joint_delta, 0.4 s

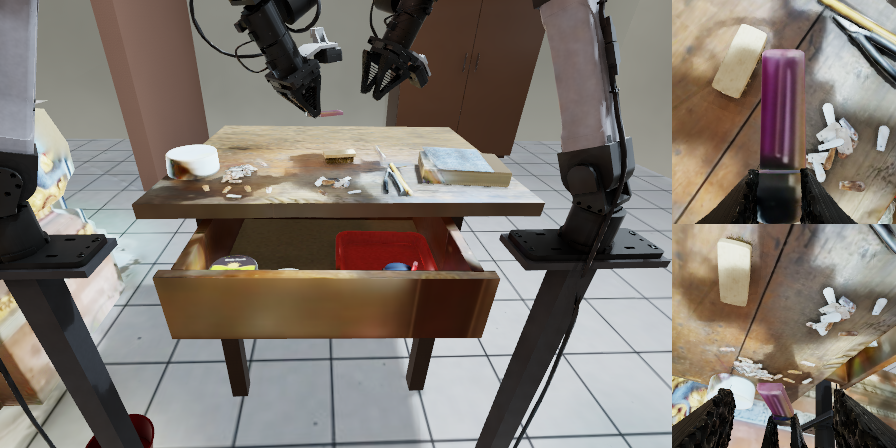R joints 30 117 113 -76 -25 100, 329 -119 171, -8 44 -90, -93 -36 -8, 50. L joints -54 110 92 -41 1 2, 284 3 141, 28 -44 -86, -84 -54 0, 21. Camera -411 -3 286, 86 -6 -50, -5 -100 2

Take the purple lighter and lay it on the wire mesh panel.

R507522510468493515501 L491574578487545585493
